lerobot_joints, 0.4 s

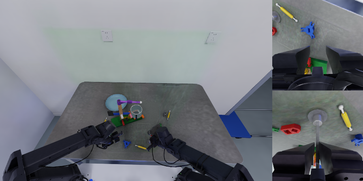R joints 34 66 24 -10 -1 -7, 232 -135 76, 49 42 -77, -65 76 0, 6. L joints -46 70 48 -43 1 -65, 195 98 113, 24 -29 -92, -29 89 -36, 32. Camera -75 -39 849, 70 1 -71, 2 -100 0
{"right_j1.pos": 33.7, "right_j2.pos": 65.8, "right_j3.pos": 24.4, "right_j4.pos": -10.1, "right_j5.pos": -1.0, "right_j6.pos": -7.0, "right_grip.pos": 7, "left_j1.pos": -46.0, "left_j2.pos": 70.5, "left_j3.pos": 47.7, "left_j4.pos": -42.9, "left_j5.pos": 0.5, "left_j6.pos": -64.8, "left_grip.pos": 37}

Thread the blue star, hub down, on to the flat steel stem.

{"right_j1.pos": 33.7, "right_j2.pos": 65.8, "right_j3.pos": 24.4, "right_j4.pos": -10.1, "right_j5.pos": -1.0, "right_j6.pos": -7.0, "right_grip.pos": 0, "left_j1.pos": -62.5, "left_j2.pos": 72.4, "left_j3.pos": 41.0, "left_j4.pos": -33.4, "left_j5.pos": -18.3, "left_j6.pos": -64.6, "left_grip.pos": 36}
